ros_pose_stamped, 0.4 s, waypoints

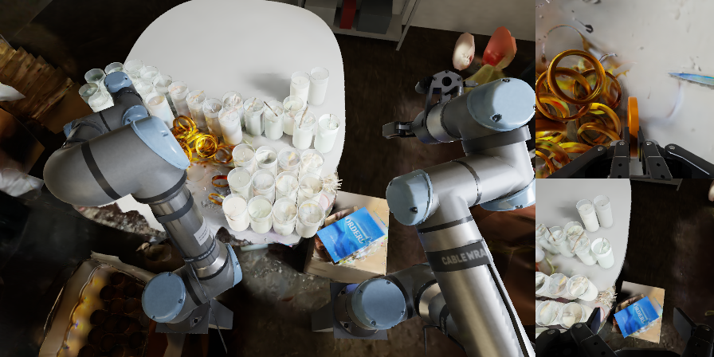R 370 -332 429, 49 1 -87, 0 -100 -1, 88. L 575 472 95, 0 -1 -100, -31 95 -1, 12. Camera -88 -9 1011, 49 3 -87, 3 -100 -2
right_pose: {position: {x: 0.3699, y: -0.3324, z: 0.4294}, orientation: {x: -0.967, y: 0.003, z: -0.255, w: 0.006}}
right_gripper: {position: 0.0876}
left_pose: {position: {x: 0.5748, y: 0.4723, z: 0.0954}, orientation: {x: 0.158, y: -0.987, z: 0.004, w: 0.002}}
left_gripper: {position: 0.0118}

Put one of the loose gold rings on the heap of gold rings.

left_pose: {position: {x: 0.5754, y: 0.4697, z: 0.0879}, orientation: {x: 0.158, y: -0.987, z: 0.003, w: 0.002}}
left_gripper: {position: 0.0000}
